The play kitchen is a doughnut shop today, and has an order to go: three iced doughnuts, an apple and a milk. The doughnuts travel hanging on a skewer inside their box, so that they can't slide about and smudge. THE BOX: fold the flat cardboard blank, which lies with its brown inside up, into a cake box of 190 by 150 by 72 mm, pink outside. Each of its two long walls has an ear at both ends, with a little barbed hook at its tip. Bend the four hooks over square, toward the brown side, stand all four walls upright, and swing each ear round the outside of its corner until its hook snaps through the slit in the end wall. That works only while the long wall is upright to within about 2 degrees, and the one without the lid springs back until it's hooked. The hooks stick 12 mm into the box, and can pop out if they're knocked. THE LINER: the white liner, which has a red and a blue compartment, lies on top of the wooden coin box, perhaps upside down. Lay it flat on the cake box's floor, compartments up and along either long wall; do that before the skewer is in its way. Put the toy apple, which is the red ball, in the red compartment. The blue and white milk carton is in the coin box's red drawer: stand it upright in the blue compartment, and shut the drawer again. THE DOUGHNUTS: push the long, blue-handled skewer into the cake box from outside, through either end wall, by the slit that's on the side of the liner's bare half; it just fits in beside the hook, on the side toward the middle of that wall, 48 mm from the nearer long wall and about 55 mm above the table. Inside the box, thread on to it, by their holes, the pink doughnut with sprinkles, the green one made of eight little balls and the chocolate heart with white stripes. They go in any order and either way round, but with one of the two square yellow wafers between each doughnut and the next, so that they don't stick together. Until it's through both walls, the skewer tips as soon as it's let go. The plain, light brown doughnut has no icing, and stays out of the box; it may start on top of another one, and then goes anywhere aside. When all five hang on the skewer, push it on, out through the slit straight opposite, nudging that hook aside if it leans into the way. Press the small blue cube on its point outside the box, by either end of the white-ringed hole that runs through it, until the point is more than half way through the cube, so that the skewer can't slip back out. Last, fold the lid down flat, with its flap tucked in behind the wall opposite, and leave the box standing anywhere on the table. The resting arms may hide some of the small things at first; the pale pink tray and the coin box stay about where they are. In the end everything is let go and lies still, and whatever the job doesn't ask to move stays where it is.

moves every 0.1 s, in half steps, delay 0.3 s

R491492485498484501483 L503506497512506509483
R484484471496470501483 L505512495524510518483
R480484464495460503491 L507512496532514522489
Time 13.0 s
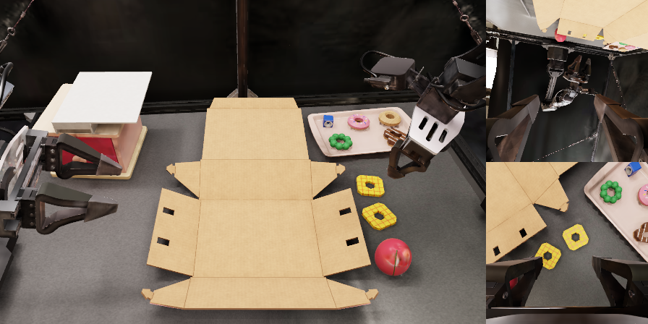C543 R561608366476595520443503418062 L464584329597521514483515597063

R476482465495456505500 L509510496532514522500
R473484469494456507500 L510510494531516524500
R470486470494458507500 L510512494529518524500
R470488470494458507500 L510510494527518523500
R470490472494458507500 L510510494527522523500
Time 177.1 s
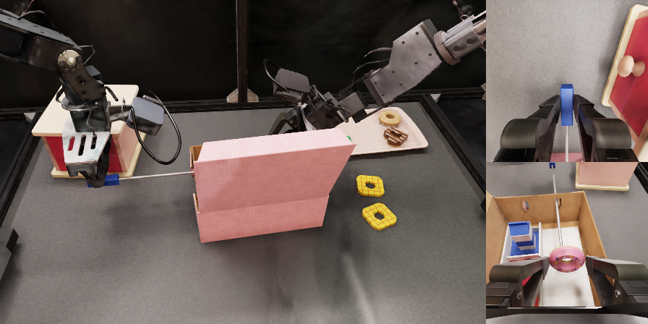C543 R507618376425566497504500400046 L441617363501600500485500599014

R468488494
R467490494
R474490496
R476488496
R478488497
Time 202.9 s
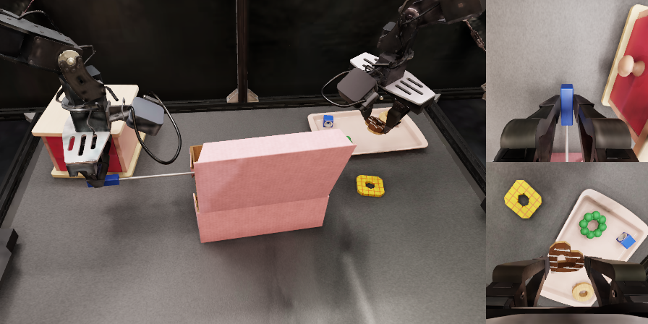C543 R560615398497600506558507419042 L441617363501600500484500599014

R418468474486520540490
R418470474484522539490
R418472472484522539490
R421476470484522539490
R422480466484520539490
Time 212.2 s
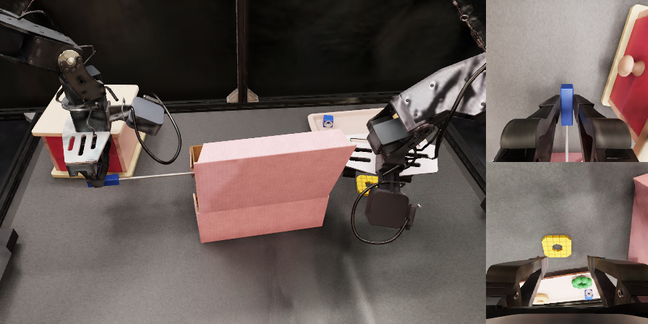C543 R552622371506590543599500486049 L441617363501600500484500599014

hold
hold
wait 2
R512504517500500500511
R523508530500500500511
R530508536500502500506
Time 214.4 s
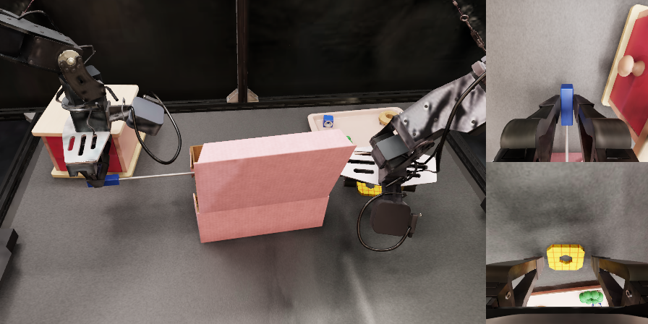C543 R556631375506590543599499488059 L441617363501600500484500599014

R503500505
R503500503
hold
hold
R500500500500500500460
R500500500500500500460
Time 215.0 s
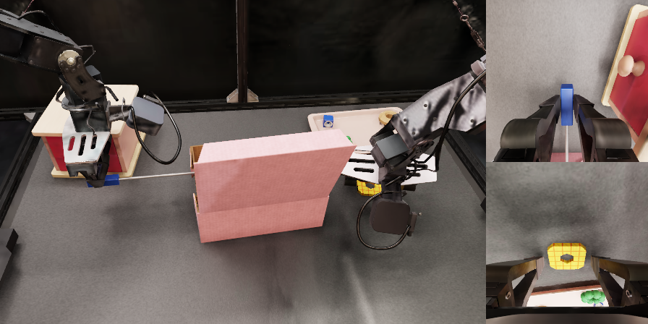C543 R557631376506590543599499487059 L441617363501600500484500599014

R500500500500500498460
R500500500500500500460
R498500500500500500460
R498500500500500500460
R498470500500500502490
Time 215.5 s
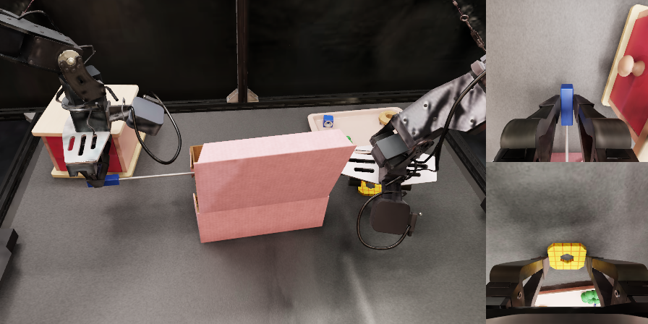C543 R557631376506590543599499487045 L441617363501600500484500599014

R496440501497502503490
R487426503490514514490
R480432507484524523490
R473444510479530528490
R466450512476530531490
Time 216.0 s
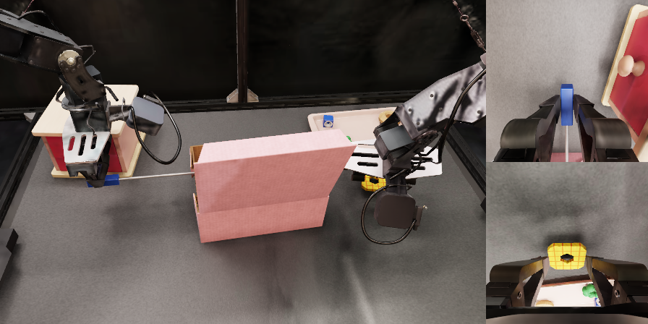C543 R558626376507591542599498486045 L441617363501600500484500599014

R460454513476530531490
R455458514478532532490
R450460512478532532490
R448462512478530532490
R444464511477530534490
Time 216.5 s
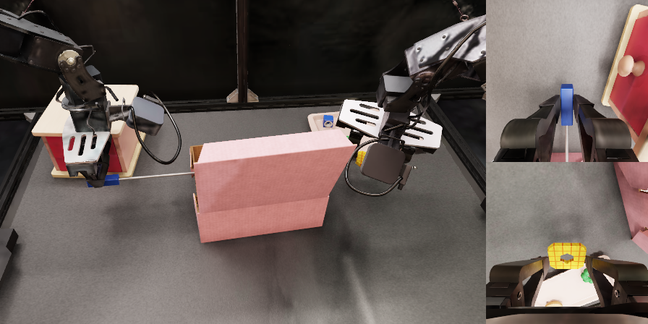C543 R553617378499597526593511464045 L441617363501600500484500599014

R443464513477530534490
R440468510478530532490
R440470510478530532490
R440474508478530532490
R439476506478532532490
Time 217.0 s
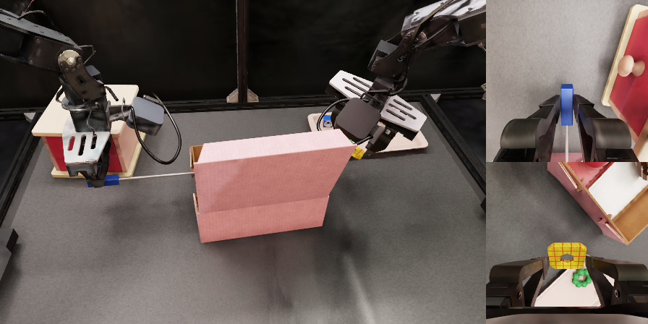C543 R545612380483598511578520441045 L441617363501600500484500599014

R437476505478532532490
R437478503476530531490
R437478503476532531490
R438476501478532532490
R438478499478532532490
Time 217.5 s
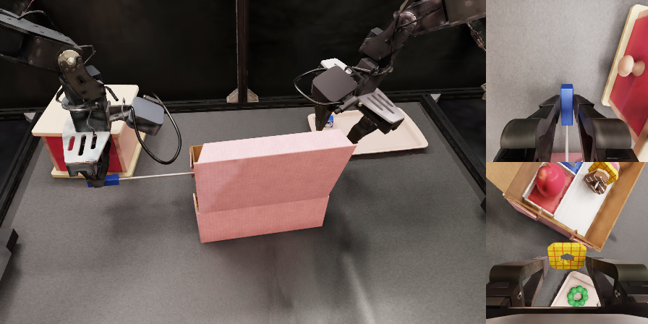C543 R534609380465594499559521422045 L441617363501600500484500599014

R439480495478532532490
R442484494476532531490
R447488491476532529490
R448492485474532529490
R449494481474532529490
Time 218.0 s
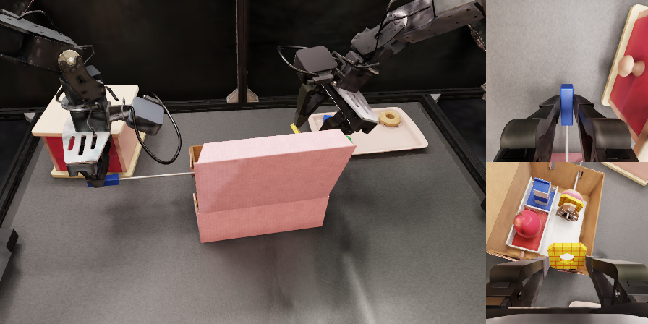C543 R523607379445583494535516408045 L441617363501600500484500599014

R448506475475530527490
R449514471475528527490
R463540476483520518490
R475556484489512510490
R486548490493508502490
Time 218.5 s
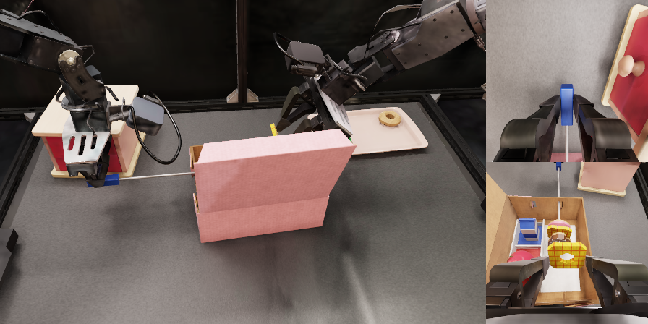C543 R513607377428570495511505401045 L441617363501600500484500599014

R492534492494504501490
R494524490
R482512487
R470500488
R472494487
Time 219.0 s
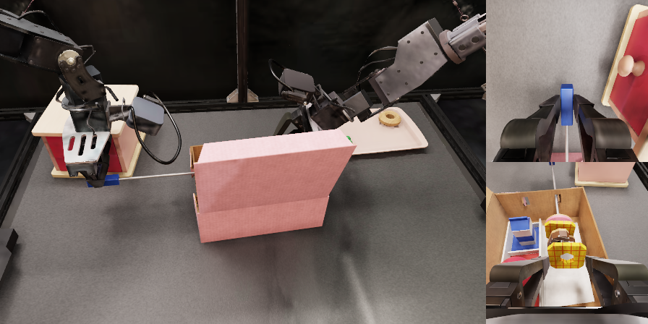C543 R509618376425566497504500400045 L441617363501600500484500599014

R469490490
R467486492
R465482491501500506490
R471482491501498506490
R473482491
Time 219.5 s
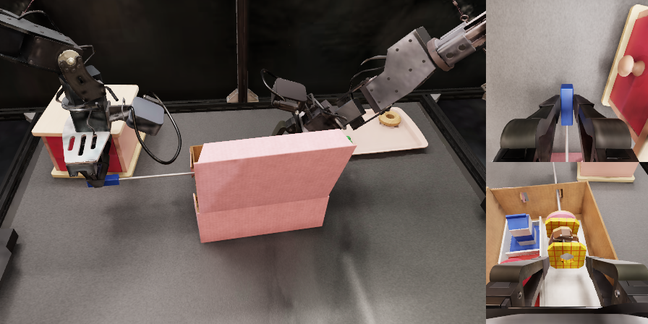C543 R507621375426567497504499400045 L441617363501600500484500599014

R473484493
R473482491
R473482491
R473482493
R475484494
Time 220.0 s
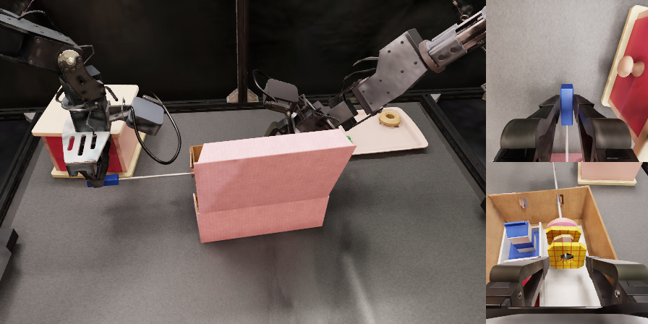C543 R504621374426567496504499400045 L441617363501600500484500599014

R479484493
R483482494
R485484494
R485482494
R485482494
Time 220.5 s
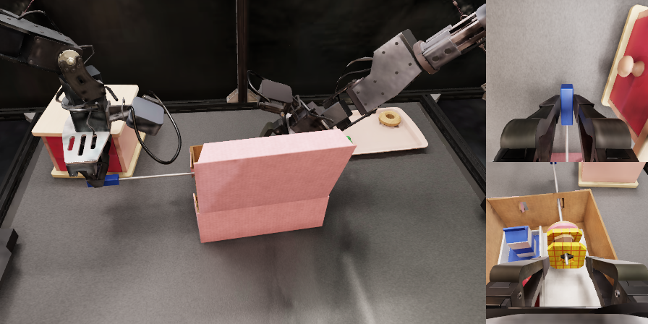C543 R502621374426567496504499400045 L441617363501600500484500599014

R489486495
R492488498
R495492497
R497494497
R498494500
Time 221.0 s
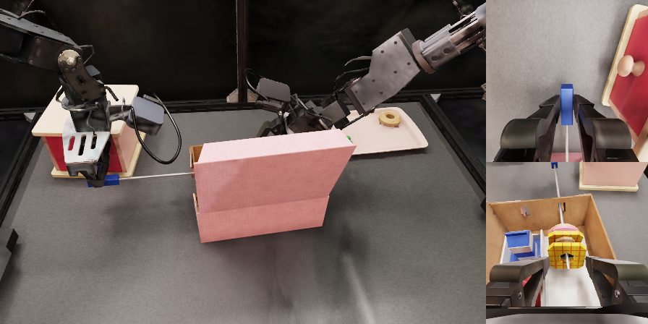C543 R501620374425566496504499400045 L441617363501600500484500599014

R500494500
R500494500
hold
R498496501
hold
hold
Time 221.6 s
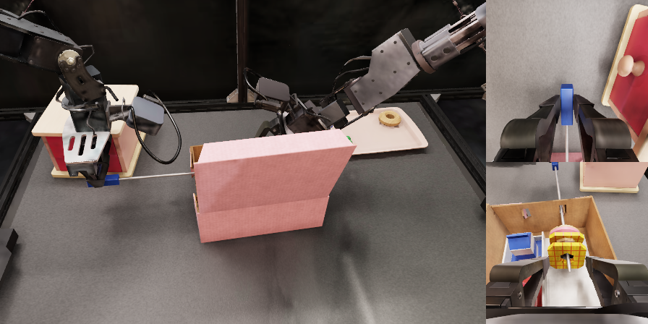C543 R500619373425566496504499400045 L441617363501600500484500599014

hold
R500500500500500500514
R502502500500500500508
R500500500502500500507
hold
R508472500
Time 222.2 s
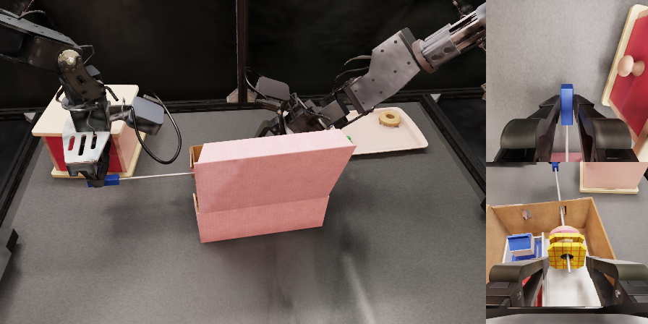C543 R500619373424565496504499400050 L441617363501600500484500599014

R516444500
R530430503501500496500
R539434508500502492500
R551462510498506481500
R544488515498506481500
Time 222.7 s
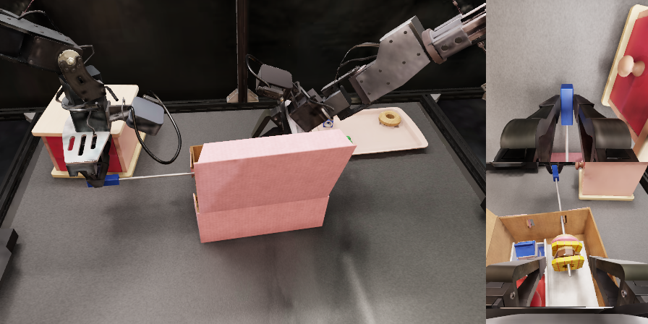C543 R500612373424565496504498400053 L441617363501600500484500599014

R551500521498510473500
R557506526494516466500
R559504535495518462500
R560508541497518462500
R557508543495518462500
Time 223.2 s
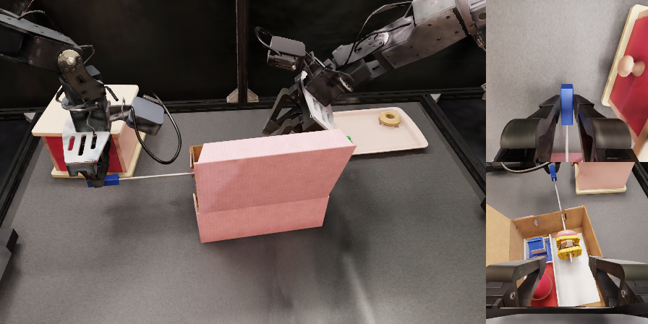C543 R509604373433574496496491400053 L441617363501600500484500599014

R555510544493520463500
R551514543491520463500
R551522545491520463500
R549526545489522462500
R546530546489522462500
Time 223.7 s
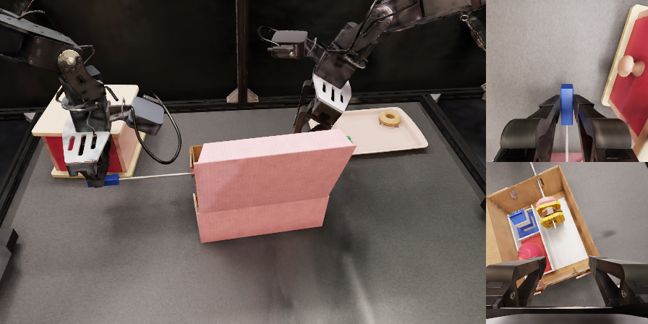C543 R521605379456590498479487403053 L441617363501600500484500599014

R542530547487522462500
R542532547487522462500
R539532549487522462500
R537534550487522462500
R535536550487522462500
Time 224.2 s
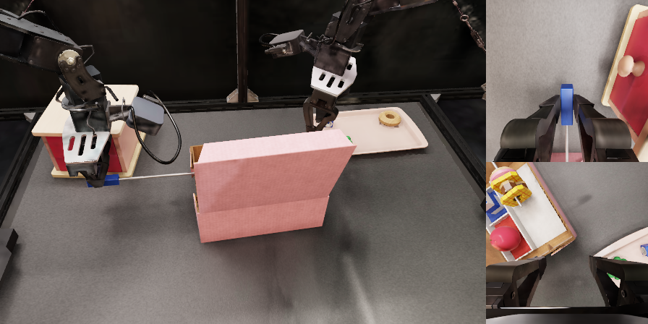C543 R531608387482598495460488409053 L441617363501600500484500599014

R531536549487522462500
R526532545490520467500
R520526536492514475500
R515524530494510482500
R512524526495510486500
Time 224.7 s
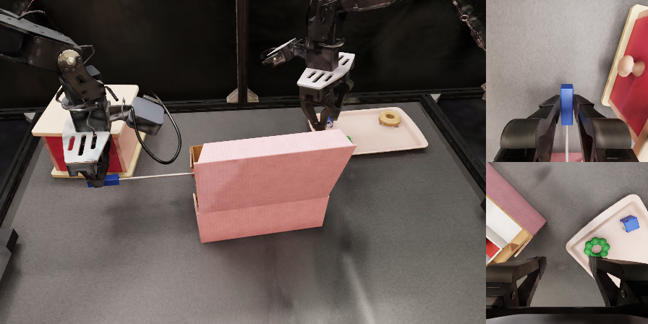C543 R539614396509599486444493418053 L441617363501600500484500599014

R511522523497508489500
R509520521496506491500
R507518520498506493500
R508516518498506493500
R506516516497506495500
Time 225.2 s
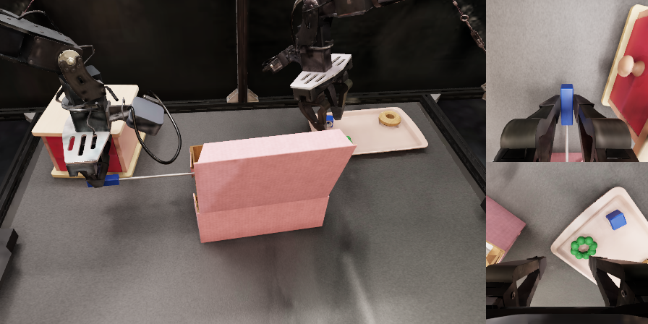C543 R541618400520596481438497422053 L441617363501600500484500599014

R509518515498506493500
R508516516497504495500
R505512514
R504510509
R504508507
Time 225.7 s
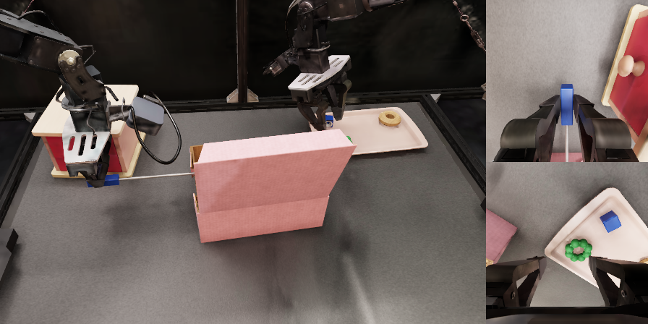C543 R542619403524595479436499424053 L441617363501600500484500599014

R504508507
R503508505
R502506507
R501504504
hold
hold
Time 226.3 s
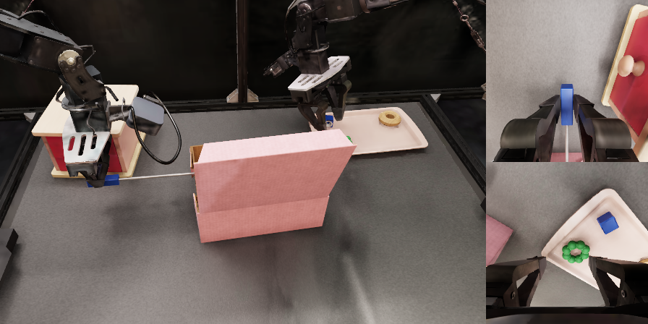C543 R543620404524594478435499424053 L441617363501600500484500599014

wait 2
R522506495492500490500
R541508492486500482500
R545508493484502480500
R530516497491502487500
R513522499
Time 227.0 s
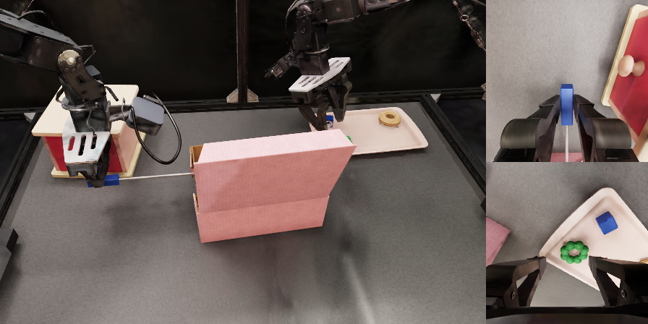C543 R544621404527593476435499424053 L441617363501600500484500599014

R505524497
R505524497
R505518495
R507514496
R508514494
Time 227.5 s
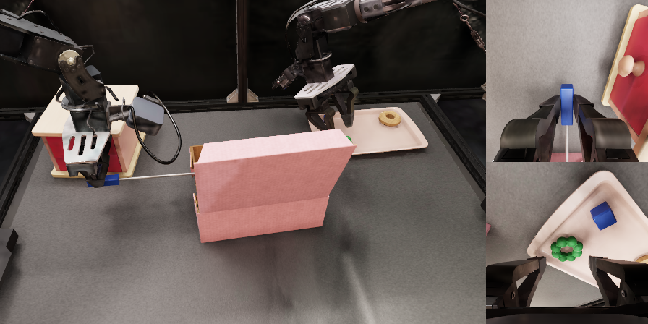C543 R548625404532590471434500425053 L441617363501600500484500599014

R508518494
R510518494
R508518494
R510514494
R510510494
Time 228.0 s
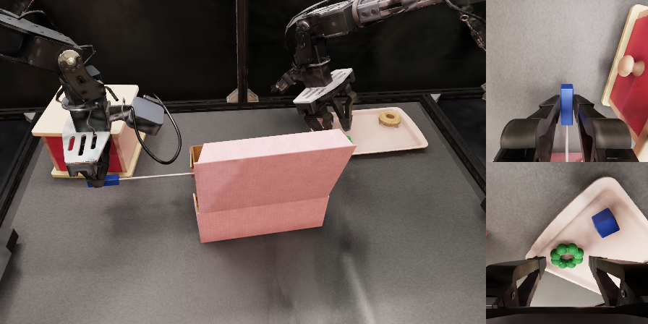C543 R548627404532590471434500425053 L441617363501600500484500599014

R510506494
R508504494
R508504494
R508504494
R507504496
R503502495
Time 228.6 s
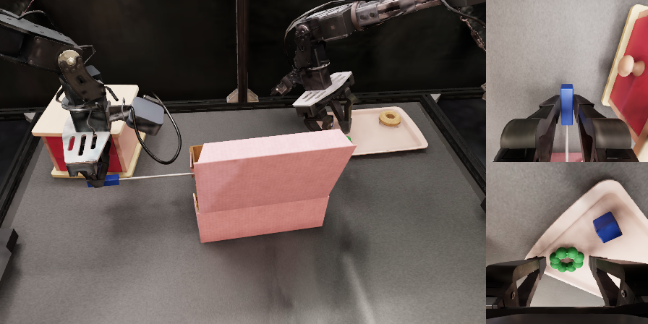C543 R548629404532590471434500425053 L441617363501600500484500599014

R502502499
hold
hold
hold
R500500500500500500460
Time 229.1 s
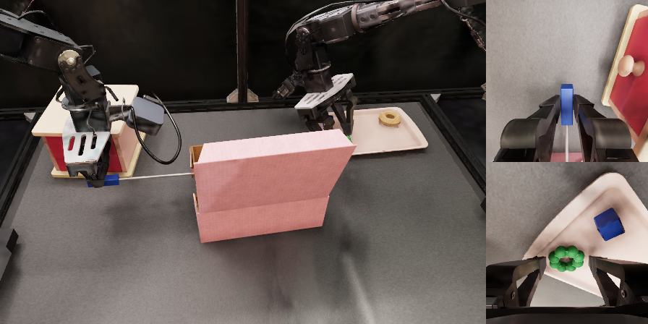C543 R549630403533590471434500425053 L441617363501600500484500599014

R500500500500500500460
R500500500500500500460
R500500500500500500460
R500500500500500500460
R499472496501500502490
R496444491
